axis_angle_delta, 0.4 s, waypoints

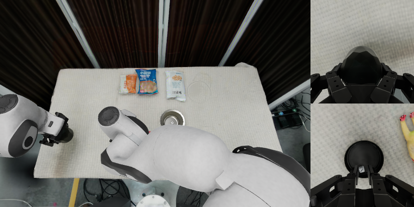R 373 184 44, -1 0 -100, -41 -91 1, 19. L 361 462 102, 0 -1 -100, -99 17 0, 68. Camera 205 28 878, 41 3 -91, 10 -99 1

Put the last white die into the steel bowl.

right position: 0.1 0.2 -0.7; rotation: 0.02 -0.03 -1.00 3.9
left position: 0.0 0.0 0.0; rotation: 0.93 -0.02 -0.36 0.1; gripper: 2.8
